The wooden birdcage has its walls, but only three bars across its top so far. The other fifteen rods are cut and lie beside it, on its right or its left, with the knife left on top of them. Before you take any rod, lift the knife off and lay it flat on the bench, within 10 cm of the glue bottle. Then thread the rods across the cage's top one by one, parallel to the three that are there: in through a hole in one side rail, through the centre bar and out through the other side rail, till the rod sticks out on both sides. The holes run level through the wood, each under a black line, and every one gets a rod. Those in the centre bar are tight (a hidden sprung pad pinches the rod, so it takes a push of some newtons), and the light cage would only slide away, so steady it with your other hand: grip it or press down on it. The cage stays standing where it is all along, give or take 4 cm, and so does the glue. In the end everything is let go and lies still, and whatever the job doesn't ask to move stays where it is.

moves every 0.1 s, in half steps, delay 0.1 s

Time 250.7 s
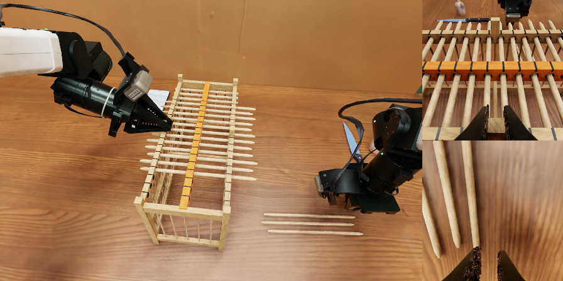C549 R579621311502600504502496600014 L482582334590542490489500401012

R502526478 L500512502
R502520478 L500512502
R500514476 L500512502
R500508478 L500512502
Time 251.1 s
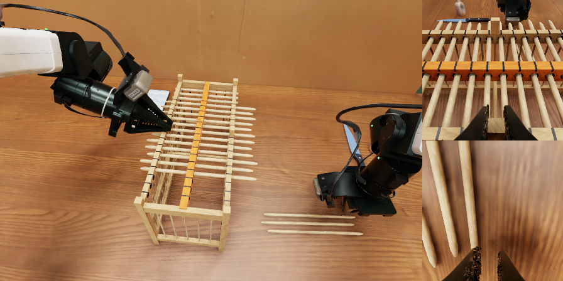C549 R579624311502600504502496600014 L482582334590542490489500401012

R502508478 L500512502
R502506480 L500512502
R502506480 L500512502
R501504484 L500512502
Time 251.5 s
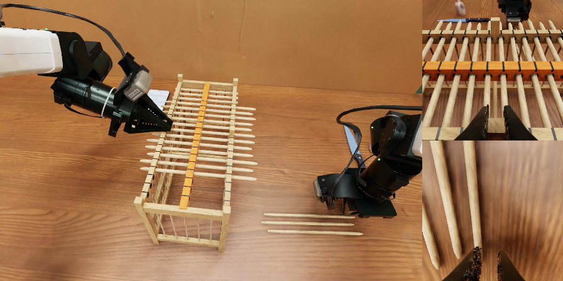C549 R579624310501600502503498600014 L482582334590542490489500401012

R499500490 L500512502
R500498496 L500512502
R500496500 L500512502
R502496500 L500512502
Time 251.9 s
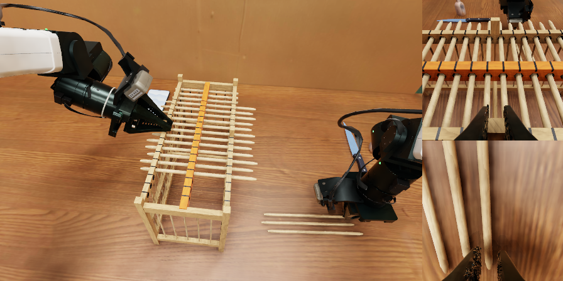C549 R579625308500600501503499600014 L482582334590542490489500401012

R502496500 L500512502
R500496502 L500512502
R500496502 L500512502
R500496502 L500512502
L500512502
L500512502
L500512502
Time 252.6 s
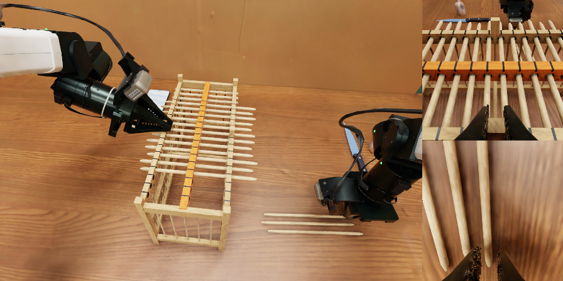C549 R579625308500600502503498600014 L482582334590542490489500401012

L500512502
R500506498 L500512502
R500512498496500500500 L500512502
R500512496 L500512502
R500516498494500501500 L500512502
R500522496492500501500 L500512502
R499526494492502503500 L500512502
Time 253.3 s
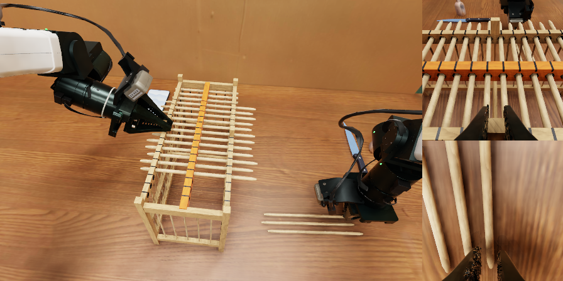C549 R579625308500600501503499600014 L482582334590542490489500401012

R502522496492502501500 L500512502
R500518496 L500512502
R500516496 L500512502
R502514496 L500512502
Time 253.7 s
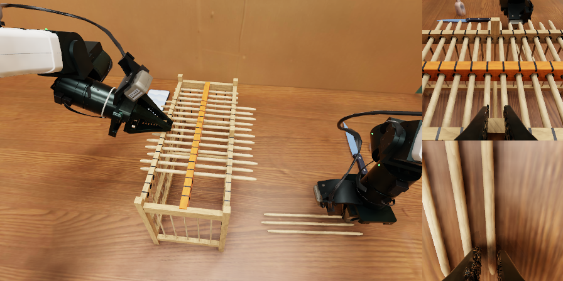C549 R579626308500600500503500600014 L482582334590542490489500401012

R502514496 L500512502
R502514496 L500512502
R502510498 L500512502
R504506500 L500512502
R504504502 L500512502
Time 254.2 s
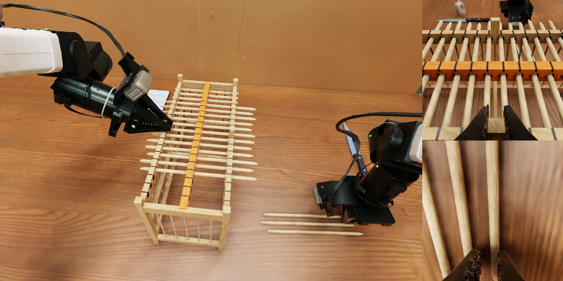C549 R579628307499600498503502600014 L482582334590542490489500401012

R504504502 L500512502
R504504502 L500512502
R504504502 L500512502
R504504502 L500512502
R502504502 L500512502
R504504502 L500512502
R504504502 L500512502
R504504502 L500512502
R504504502500500500486 L500512502
R504504502500500500486 L500512502
R500504496 L500512502
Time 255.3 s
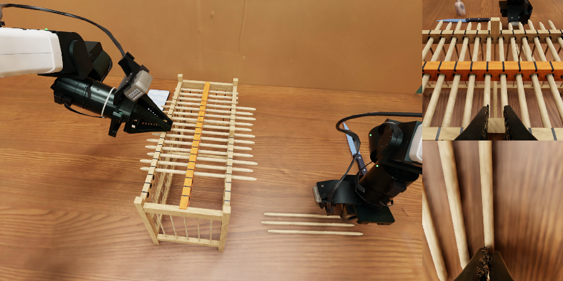C549 R579628308499600499503501600005 L482582334590542490489500401012

R500504496 L500512502
R500504496 L500512502
R503482506506500497496 L500512502
R505460516516500495496 L500512502
R510438525525500490496 L500512502
R513416531533500487496 L500512502
R501404508521502492496 L500512502
R486402483508504497496 L500512502
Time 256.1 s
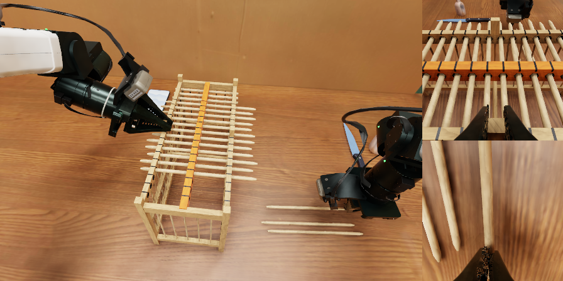C549 R579618308502600507504493600005 L482582334590542490489500401012

R477386470498506502496 L500512502
R472370474500506500496 L500512502
R470362477502506500496 L500512502
R468364475502508502496 L500512502
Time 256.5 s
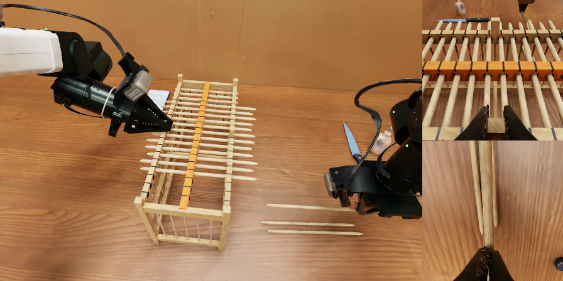C549 R575603301499600498507502600005 L482582334590542490489500401012

R462392483508508499496 L500512502
R453418496512506499496 L500512502
R448446503514504499496 L500512502
R453462508516504499496 L500512502
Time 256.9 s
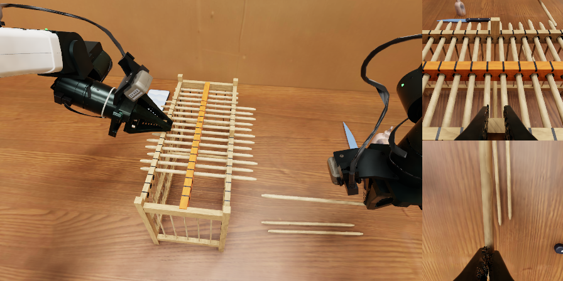C549 R568591298499600496508504600005 L482582334590542490489500401012

R459472508516504501496 L500512502
R472476505514504501496 L500512502
R476480502514506501496 L500512502
R474482502512504501496 L500512502
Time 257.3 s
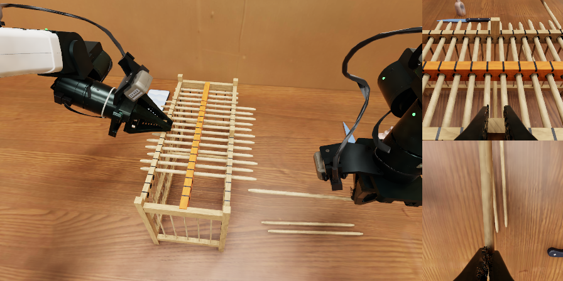C549 R564589299500600499510501600005 L482582334590542490489500401012

R472482501512504501496 L500512502
R480486500510504501496 L500512502
R482486498510504501496 L500512502
R480488498510504501496 L500512502
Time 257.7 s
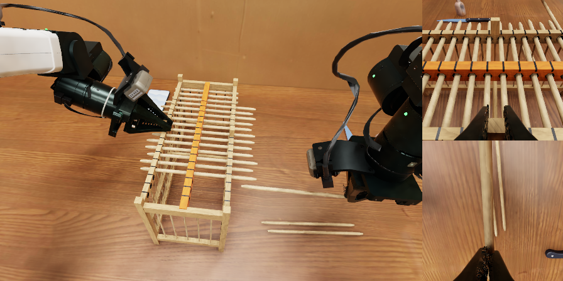C549 R561588299500600501512499599005 L482582334590542490489500401012

R476488498510504501496 L500512502
R482490496508502501496 L500512502
R489490495506502501496 L500512502
R493490495506500501496 L500512502
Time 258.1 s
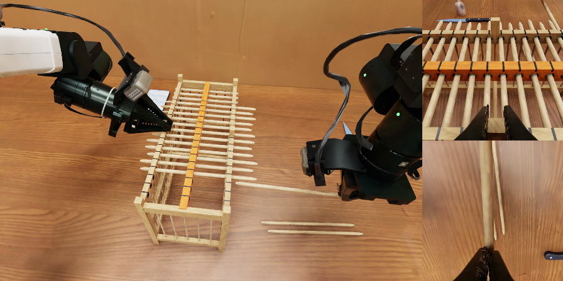C549 R559588300500600502513498599005 L482582334590542490489500401012

R494490497506500501496 L500512502
R493490495506500499496 L500512502
R493490495506498501496 L500512502
R496492496506498499496 L500512502
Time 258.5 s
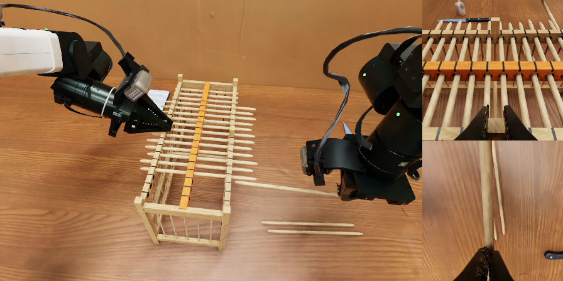C549 R558587300500600503514497599005 L482582334590542490489500401012

R498496498 L500512502
L500512502
L500512502
L500512502
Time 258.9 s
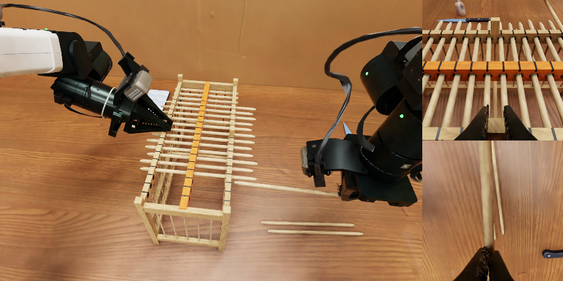C549 R558587299500600505513495599005 L482582334590542490489500401012

L500512502
L500512502
R498500500 L500512502
R494500499500498500496 L500512502
R488500499500494500496 L500512502
R484500499500492500496 L500512502
R480500500 L500512502
R478500500500502500496 L500512502
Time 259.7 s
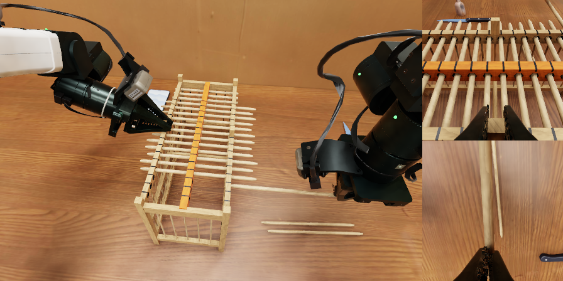C549 R555587300501600506509494599005 L482582334590542490489500401012

R470500501 L500512502
R464502501 L500512502
R460504504 L500512502
R456504506 L500512502
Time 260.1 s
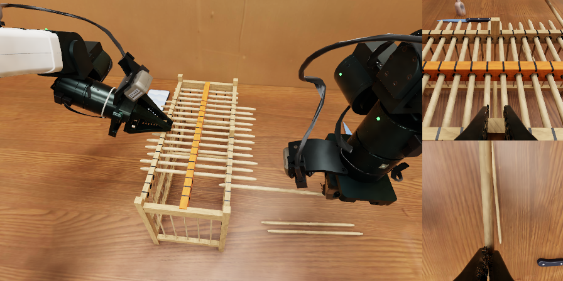C549 R550587300501600507509493599005 L482582334590542490489500401012

R456506506 L500512502
R456506506496502500496 L500512502
R470504507 L500512502
R474502506 L500512502
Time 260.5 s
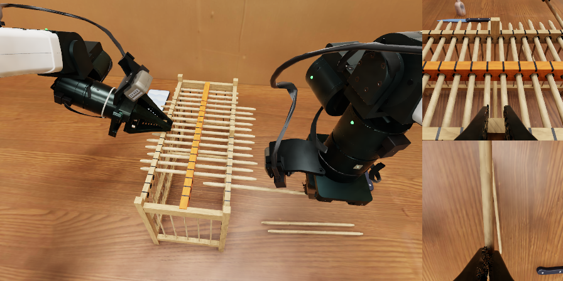C549 R543588300501600507511493599005 L482582334590542490489500401012

R475500508 L500512502
R475500508 L500512502
R481500508 L500512502
R483500508 L500512502
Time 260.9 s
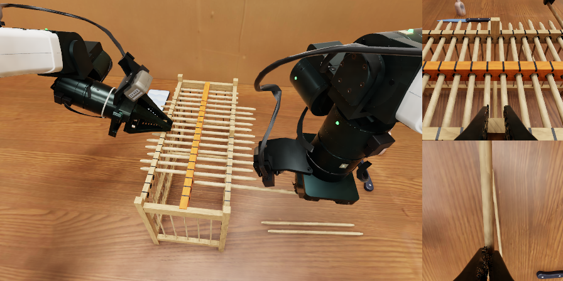C549 R540588301501600507511493599005 L482582334590542490489500401012

R483500508 L500512502
R479500508 L500512502
R479500508 L500512502
R485500507 L500512502
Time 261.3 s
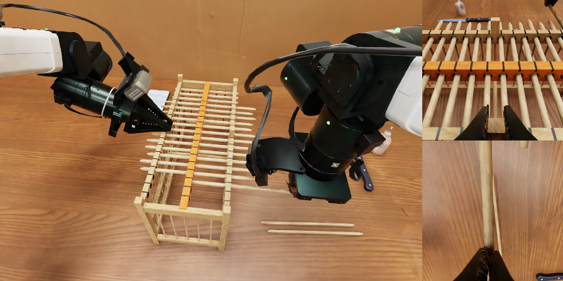C549 R538587301501600507511493599005 L482582334590542490489500401012

R489500507 L500512502
R491500507 L500512502
R491500507 L500512502
R493500507 L500512502
R493500507 L500512502
